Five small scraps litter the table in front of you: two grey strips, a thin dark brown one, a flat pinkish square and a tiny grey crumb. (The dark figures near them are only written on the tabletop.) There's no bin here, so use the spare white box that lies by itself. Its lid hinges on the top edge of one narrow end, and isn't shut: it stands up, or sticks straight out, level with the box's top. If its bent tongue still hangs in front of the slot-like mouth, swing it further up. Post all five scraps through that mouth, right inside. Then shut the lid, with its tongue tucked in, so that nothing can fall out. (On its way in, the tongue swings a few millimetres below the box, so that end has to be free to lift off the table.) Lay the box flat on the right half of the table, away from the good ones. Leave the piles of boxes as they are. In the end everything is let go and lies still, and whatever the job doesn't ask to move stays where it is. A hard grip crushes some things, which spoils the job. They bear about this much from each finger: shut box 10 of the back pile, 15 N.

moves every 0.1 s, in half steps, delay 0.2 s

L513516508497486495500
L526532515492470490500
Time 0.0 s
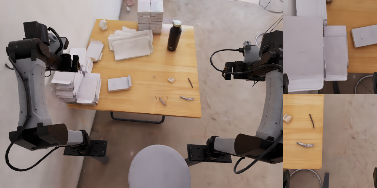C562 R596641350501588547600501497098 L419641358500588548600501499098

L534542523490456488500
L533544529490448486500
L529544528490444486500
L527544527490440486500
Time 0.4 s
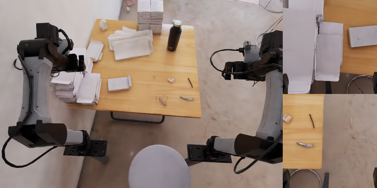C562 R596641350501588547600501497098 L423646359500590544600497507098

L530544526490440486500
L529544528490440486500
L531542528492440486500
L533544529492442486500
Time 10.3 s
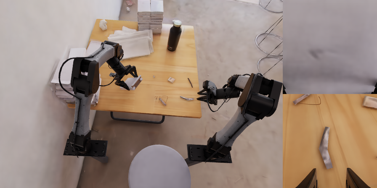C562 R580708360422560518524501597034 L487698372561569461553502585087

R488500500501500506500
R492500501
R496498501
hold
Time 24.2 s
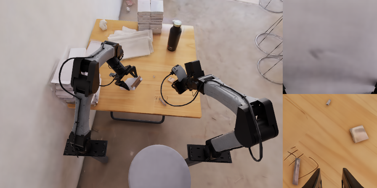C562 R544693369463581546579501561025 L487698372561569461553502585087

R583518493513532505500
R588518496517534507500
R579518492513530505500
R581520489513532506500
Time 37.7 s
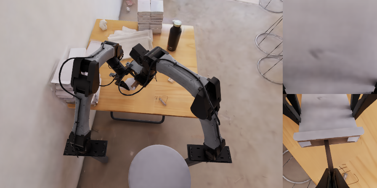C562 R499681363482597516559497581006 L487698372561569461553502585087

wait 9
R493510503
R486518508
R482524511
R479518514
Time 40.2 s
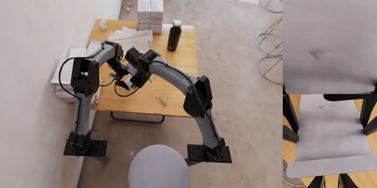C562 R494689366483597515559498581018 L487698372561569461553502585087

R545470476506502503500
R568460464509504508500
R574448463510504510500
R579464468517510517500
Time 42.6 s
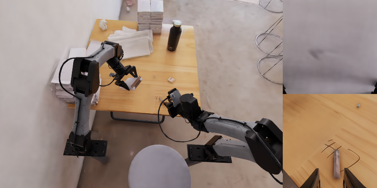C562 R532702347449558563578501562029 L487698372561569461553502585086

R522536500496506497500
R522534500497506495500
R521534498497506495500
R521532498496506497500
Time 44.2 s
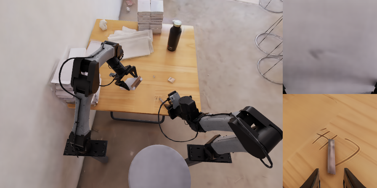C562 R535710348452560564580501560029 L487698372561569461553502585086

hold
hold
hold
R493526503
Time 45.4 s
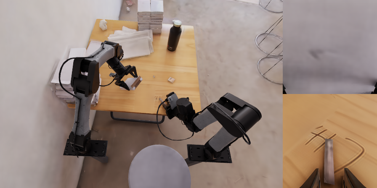C562 R533717351452558566581500558029 L487698372561569461553502585086

R498516500
R498516500
R498516500
R498514500496500497478
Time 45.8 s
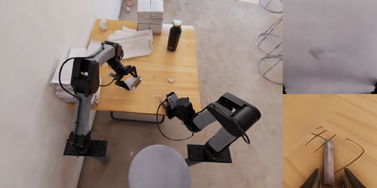C562 R533717351452557566581501558029 L487698372561569461553502585086

R500514498496500497478
R503514494494500497491
R505514495
R503494494500500500500
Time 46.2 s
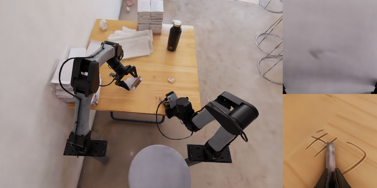C562 R532717352451557566581501558008 L487698372561569461553502585086

R503478494506500503500
R484446497
R465414502
R447394511500494498500
R436380525500488498500
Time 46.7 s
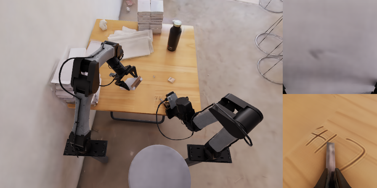C562 R533716350454561564581500558008 L487698372561569461553502585086

R433374532498484498500
R432380528495480495500
R431386522493474493500
R427388519493470493500
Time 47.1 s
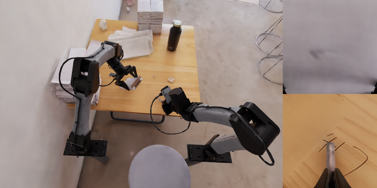C562 R528707350461575553579498561008 L487698372561569461553502585086

R426398515490468490500
R427408511486468489500
R426408513486468489500
R426408513485468491500
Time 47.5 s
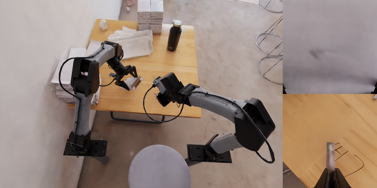C562 R522695352467587538573497569008 L487698372561569461553502585086

R427410511485468491500
R427414511485468491500
R428434513492472499500
R432454518497478506500
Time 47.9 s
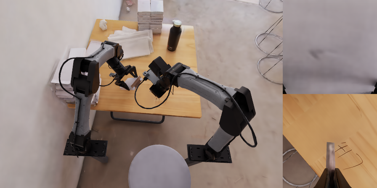C562 R515685353478596519564499577008 L487698372561569461553502585086

R445470510499482506500
R452474507501486506500
R457474504501486508500
R458474505501488508500
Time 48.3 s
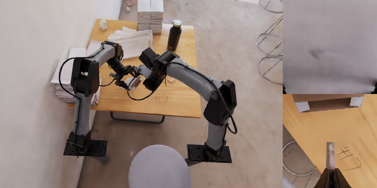C562 R509681356482598512559501581008 L487698372561569461553502585086

R460478505502490511500
R460482505504490511500
R463484501504490511500
R467480500504490511500
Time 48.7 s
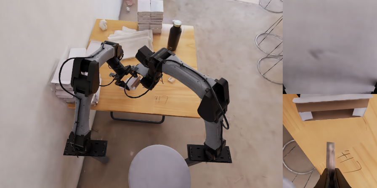C562 R506681358484598510557501582008 L487698372561569461553502585086

R472478499504492511500
R474476497504492511500
R474476497504492511500
R474476495504492511500
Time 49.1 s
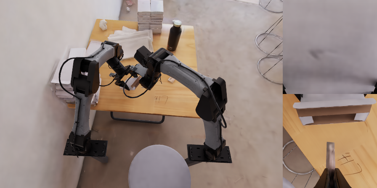C562 R505682358484598509557501582008 L487698372561569461553502585086

R476476496504492511500
R480480496502494511500
R486484499502496509500
R492486501503498507500
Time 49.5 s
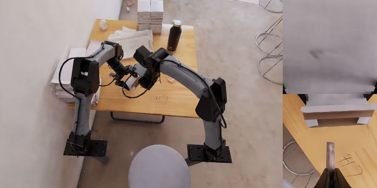C562 R503681358482598509555502583008 L487698372561569461553502585086

R496488499
R498490500
R500490500
R500490500
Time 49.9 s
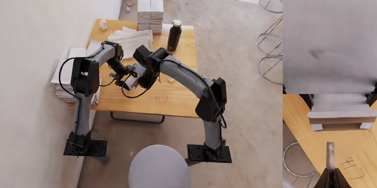C562 R502680358479597509554503584008 L487698372561569461553502585086

R502492500
R502492500
R502492500
R502492498
R502496500
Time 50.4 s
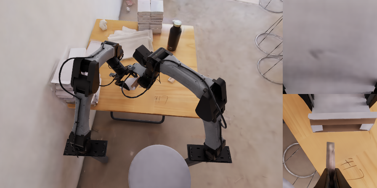C562 R501680358479597510554503584008 L487698372561569461553502585086

hold
hold
hold
hold
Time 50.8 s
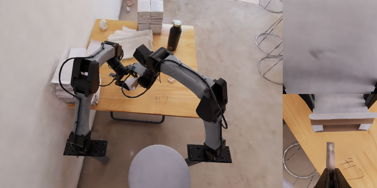C562 R501679358478597510554503584008 L487698372561569461553502585086

R495506503
R491512506
R486516510
R482520511
R484524507
R489528506
R493534505497500493500
R493534507497500493500
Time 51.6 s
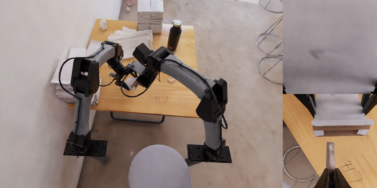C562 R500677359476596512553503585008 L487698372561569461553502585086

R493536505495500493500
R495536505495502493500
R497532506497502493500
R495520507
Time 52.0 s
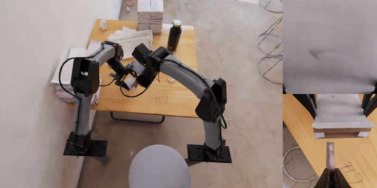C562 R499678359476596512553503585008 L487698372561569461553502585086

R493514507
R490512508
R490510508
R493506507
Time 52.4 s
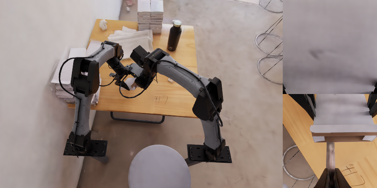C562 R498682359478597510553503585008 L487698372561569461553502585086

R497502506
R499500504
R499498504
R499500504
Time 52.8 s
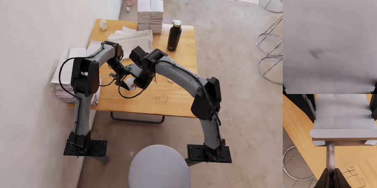C562 R497683360478597510553503585008 L487698372561569461553502585086

R499500504
R499500504
hold
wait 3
R491510506
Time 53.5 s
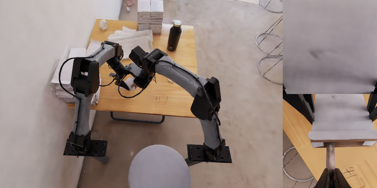C562 R497683360478597511553503584008 L487698372561569461553502585086

R482518511
R475526516
R473530515
R482520511
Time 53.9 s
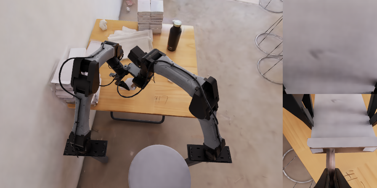C562 R495685362478597511553503584008 L487698372561569461553502585086

R491508506
hold
hold
R502500500500500500514
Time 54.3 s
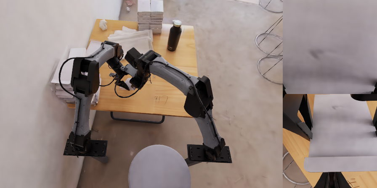C562 R492688363478597511553503584008 L487698372561569461553502585086

R500500498500500500514
R502500498500500500508
hold
R511492494
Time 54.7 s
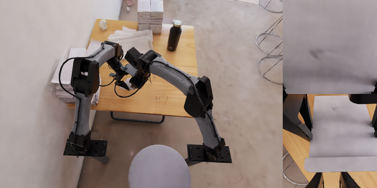C562 R492688363478597511553503584021 L487698372561569461553502585086

R521484488
R550478485501500504500
R576468484504500509500
R588452484508500512500
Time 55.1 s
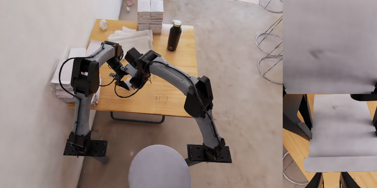C562 R493689363479597510554503584021 L487698372561569461553502585086

R594462507513500517509
R590486521512496521509
R589512523511494520500
R568514508503492515500
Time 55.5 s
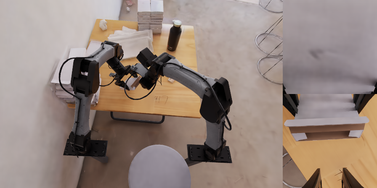C562 R504685363473594518556500583027 L487698372561569461553502585086

R564510506505490517506
R565506514510490522506
R576508516512492525500
R562504505507492518500
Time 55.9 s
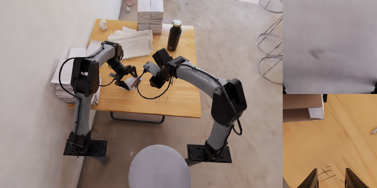C562 R515689369465591524557500582033 L487698372561569461553502585086

R557506502507490518506
R557506511512490523507
R570510515514490525500
R558506505509490520500
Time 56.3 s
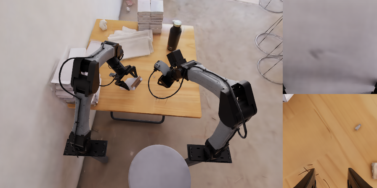C562 R524692374458586529558501582038 L487698372561569461553502585086

R553506500509488520506
R554506506512488525506
R565510512515490527500
R551508501511490520500
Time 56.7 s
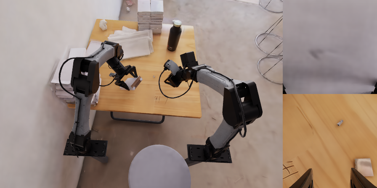C562 R536696380449578536558501581045 L487698372561569461553502585086

R545516498508488522506
R548524507510488524506
R555536508509490526500
R543540496502490521500
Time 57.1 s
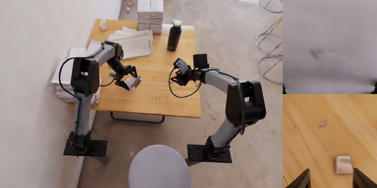C562 R546696386442569544559499581051 L487698372561569461553502585086

R512542488499488516500
R494540491500488512500
R488546488496490509500
R491546484495492507500
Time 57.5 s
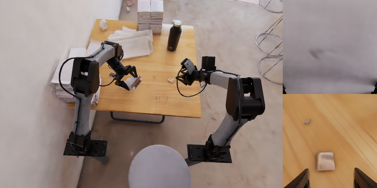C562 R553700391436561547559499581052 L487698372561569461553502585086

R491538484495494505500
R489532482495494505500
R489532482493494505500
R488532479493494505500
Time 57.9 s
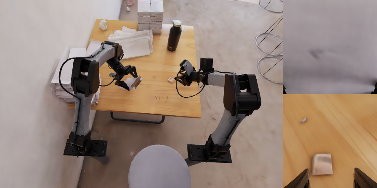C562 R553705393435560547558499581052 L487698372561569461553502585086

R487532481493494505500
R489526484495494507500
R489522482493496507500
R489516480493496505500
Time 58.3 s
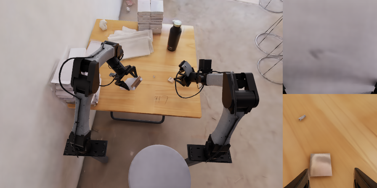C562 R552708394435560547558499582052 L487698372561569461553502585086

R492510478495496505500
R491510480495494505500
R494512479495496505500
R494512479495496505500
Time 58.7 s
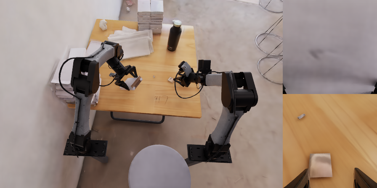C562 R552709394435559547557499582052 L487698372561569461553502585086

R494512479493496505500
R494506487495496503500
R498502491
R499504494
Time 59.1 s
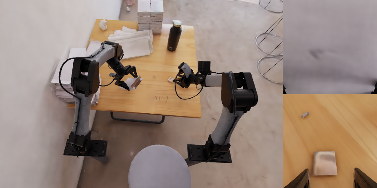C562 R551710392433559545556501583052 L487698372561569461553502585086

R501504496
hold
hold
hold
